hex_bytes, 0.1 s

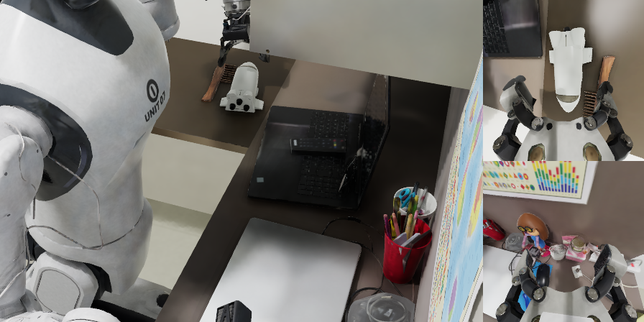R 50 691 368, 96 25 -8, -9 -1 -100, 120. L 8 869 1462, 10 87 -49, -96 21 17, 120. Camera 967, 0 64 77, 100 0 0

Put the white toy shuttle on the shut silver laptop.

8008008008008008000007EA80B83F800800800000
